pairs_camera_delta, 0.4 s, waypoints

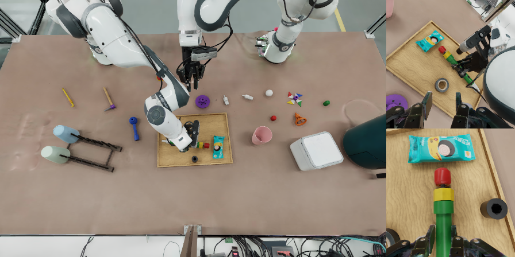R -18 77 931, 31 35 88, -12 94 -33, 24. L -6 -179 796, 2 84 54, -74 37 -56, 34. Camera 933, -2 -34 -94

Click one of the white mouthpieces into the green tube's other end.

R: position x=+2 y=+4 z=+3 rotation rx=-0.2 ry=-0.1 rz=+0.6 grip=-23 | L: position x=+0 y=+0 z=+0 grip=-1
